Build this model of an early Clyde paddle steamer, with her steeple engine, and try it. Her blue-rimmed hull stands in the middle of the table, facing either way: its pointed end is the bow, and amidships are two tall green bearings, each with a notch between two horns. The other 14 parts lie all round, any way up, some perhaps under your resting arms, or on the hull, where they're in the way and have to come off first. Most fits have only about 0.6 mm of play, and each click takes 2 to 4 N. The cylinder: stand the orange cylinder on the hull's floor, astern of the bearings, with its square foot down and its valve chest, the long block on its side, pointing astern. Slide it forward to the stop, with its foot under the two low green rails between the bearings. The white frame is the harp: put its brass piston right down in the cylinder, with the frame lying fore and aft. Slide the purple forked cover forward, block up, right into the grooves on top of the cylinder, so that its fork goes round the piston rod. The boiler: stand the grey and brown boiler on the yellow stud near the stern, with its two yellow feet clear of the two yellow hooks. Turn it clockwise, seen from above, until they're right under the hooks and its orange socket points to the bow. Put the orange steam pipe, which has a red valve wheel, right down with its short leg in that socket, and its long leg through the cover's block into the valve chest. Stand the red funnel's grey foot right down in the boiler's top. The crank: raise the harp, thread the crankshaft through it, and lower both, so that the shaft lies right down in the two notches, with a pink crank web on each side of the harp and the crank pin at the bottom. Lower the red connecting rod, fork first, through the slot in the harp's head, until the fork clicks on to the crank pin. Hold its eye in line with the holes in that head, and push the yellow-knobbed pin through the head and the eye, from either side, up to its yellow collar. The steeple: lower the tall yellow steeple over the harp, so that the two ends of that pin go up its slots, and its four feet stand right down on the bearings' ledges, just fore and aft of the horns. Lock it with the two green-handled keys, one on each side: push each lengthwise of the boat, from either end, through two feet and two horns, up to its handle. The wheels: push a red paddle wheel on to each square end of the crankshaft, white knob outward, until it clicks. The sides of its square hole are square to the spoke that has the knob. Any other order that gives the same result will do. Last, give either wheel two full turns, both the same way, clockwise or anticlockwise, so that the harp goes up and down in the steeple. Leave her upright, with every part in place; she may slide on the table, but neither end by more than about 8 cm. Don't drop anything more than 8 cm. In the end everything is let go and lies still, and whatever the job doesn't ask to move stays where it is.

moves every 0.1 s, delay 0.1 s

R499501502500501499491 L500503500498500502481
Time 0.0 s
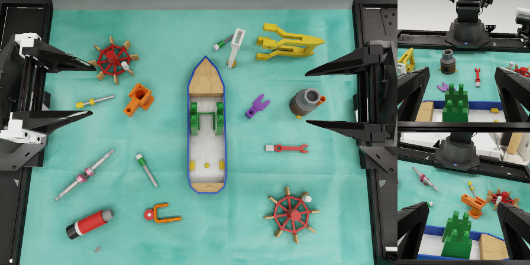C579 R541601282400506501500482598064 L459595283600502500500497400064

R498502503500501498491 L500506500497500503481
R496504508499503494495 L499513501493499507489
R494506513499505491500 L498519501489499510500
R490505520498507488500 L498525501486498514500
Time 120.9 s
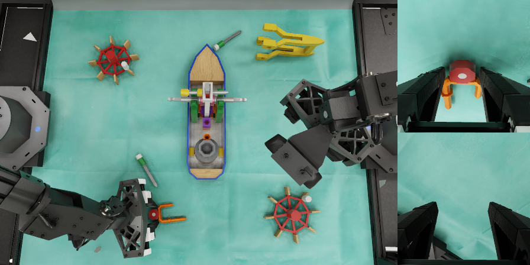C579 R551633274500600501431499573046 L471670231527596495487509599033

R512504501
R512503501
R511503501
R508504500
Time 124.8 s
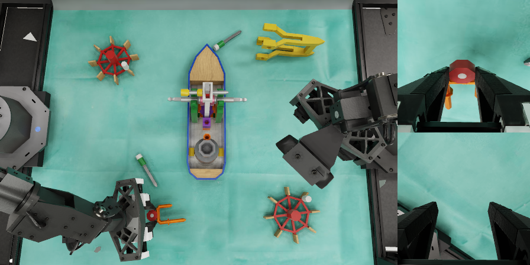C579 R554634274501600501430500572046 L471664231527596495487509599024

R484493502504493508500 L501480501502508493490
R476488503506489512500 L500472503504512490490
R469484504507487515500 L498466503506515487490
R465481504508486517500 L497463502506516486490
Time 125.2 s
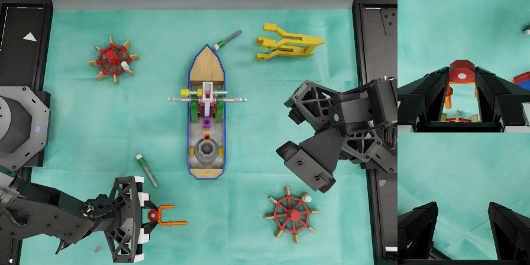C579 R548632275491599507423488563046 L473653232539592494499506600024

R474484503505491513500 L496476501505512491490
R478486505506491512500 L498476502505511491490
R479486509508489513500 L498473503506513489490
R483487507507491511500 L498479502505510491490
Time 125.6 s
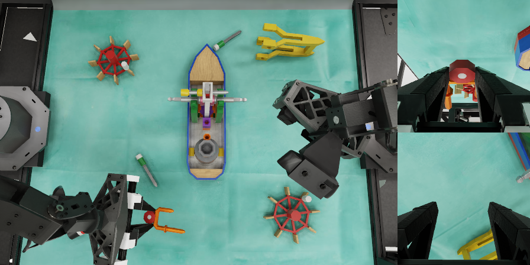C579 R540628277475596512418473550046 L473641233551586492514500599024

R491490511508490511500 L498477501506511490490
R498494516511488511500 L499472501507513488490
R500496513509491508500 L498479500506510491490
R502498516510491508500 L499485502508510491490
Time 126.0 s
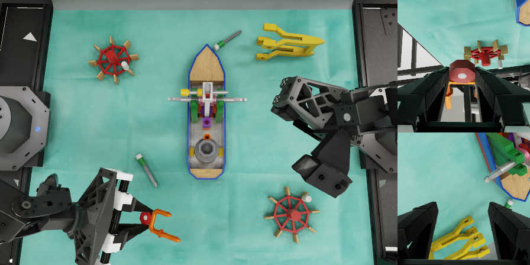C579 R538626281462591518416459536046 L474629234562578490525493597024

R503499520512488509500 L500487504511512490490
R503498524515486511500 L503491507515513490490
R504498527516487511500 L504499509518513492490
R504498527516487510500 L505504510520514493490
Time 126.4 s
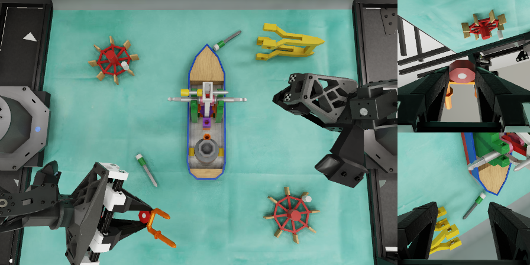C579 R539626287449583524417445513046 L475624236570571493535475590024

R505499528517487509500 L505506510521514493490
R505499528518488508500 L505506511521513494490
R505499528518488507500 L506506511521513494490
R505499529519489506500 L506508512522512495490
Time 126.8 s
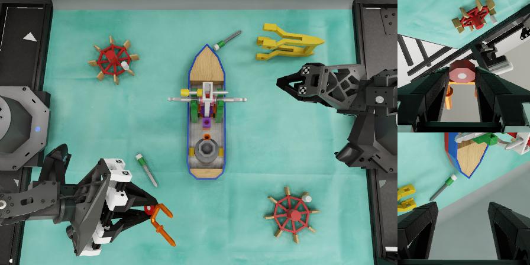C579 R541625296437571531423437487046 L477624240576565498544452576024

R506499530520489505500 L507508513522512494490
R506500530521489503500 L507509515522512495490
R507500530521490502500 L507510515523512496490
R507501531521491501500 L507510515524511496490
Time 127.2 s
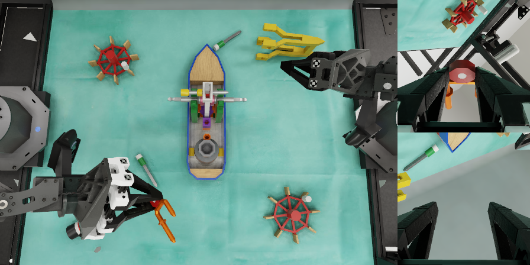C579 R543625307428559537430440461046 L480623244581558501548432556024

R507501531521490499500 L507510514524511496490
R506501526517492498500 L506511512521509498490
R505500521513495498500 L505511511517507499490
R504501517511495498500 L504511510515506500490
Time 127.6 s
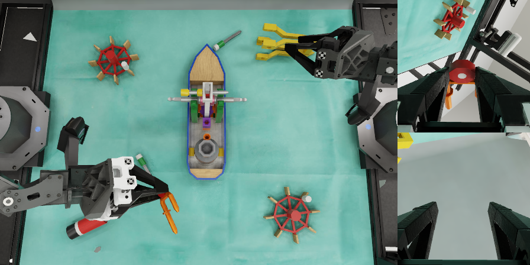C579 R545624316425551542435452442046 L482623247585552504548420536024

R504502517511495497500 L503511509514506500490
R504502518510496497500 L503511508514506500490
R504503517510496496500 L503512508515507500490
R504504517510496495500 L503512508515507500490
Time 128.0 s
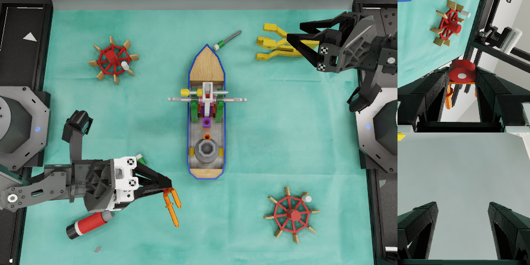C579 R546624322423547543438462432046 L483623249587549505547414522024

R505504517510495495500 L503511508515506500490
R507504523512493493500 L505511511518508499490
R509504529515491491500 L506512513522509499490
R509502533517489490500 L507512515524510499490
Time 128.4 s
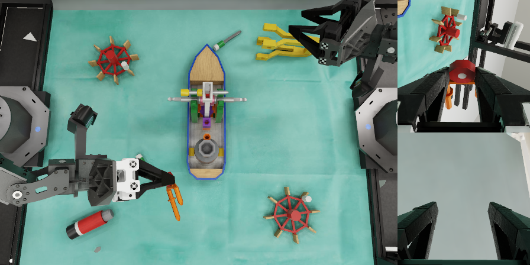C579 R548626329423547544442478422046 L485623253589545506544410503024

R507499534517488490500 L507512514525510499490
R507499532515487490500 L507510514525510499490
R508501531514486489500 L507511514525510499490
R510509521510486490500 L507511515525510500490
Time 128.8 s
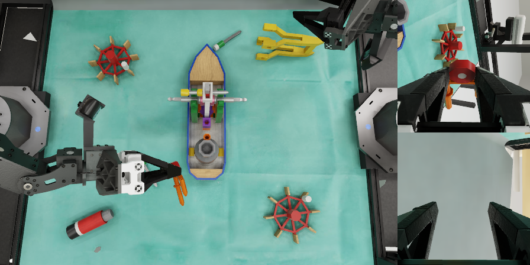C579 R551627339423549540455501411046 L488623257592538507539411475024

R512516511506486490500 L507511515525510500490
R515524500501487490500 L507511514525510500490
R517529494499488490500 L507512514526510500490
R519533491496488491500 L507512514526510500490
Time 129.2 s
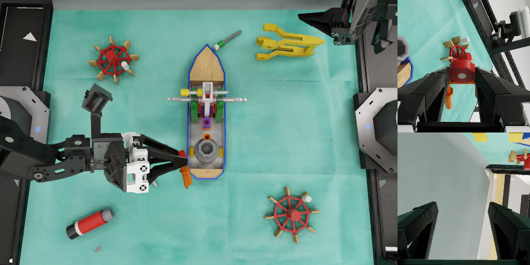C579 R556634340423557529471509405046 L491623262594533507532421448024

R520537487494488492500 L506512514525510501490
R519536487492489493500 L506512514525510501490
R518534487492490493500 L507512514525510501490
R514526489493492495500 L507511514525509501490
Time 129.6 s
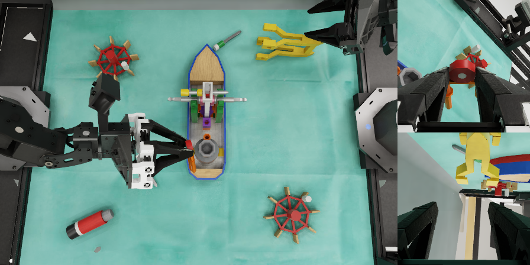C579 R563646336426566513486504401046 L494622267596529505523438425024

R511519492495495497500 L507511514525509501490
R506511495497498498500 L507512514524509501490
R503506497 L507511513524509501490
R502503497 L507511514524509502490
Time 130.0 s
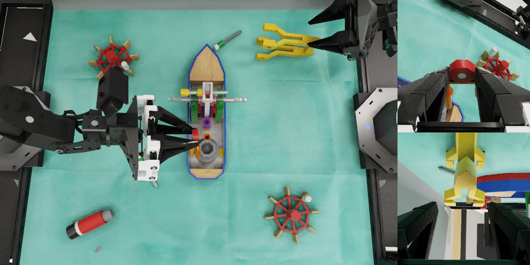C579 R565650335427568508491502400046 L497623272596527503514460409024

R502503498 L508510513524509502490
R502503498 L510509514522509501490
R502502499 L511508514521508500490
R502501500 L510511514517506500490
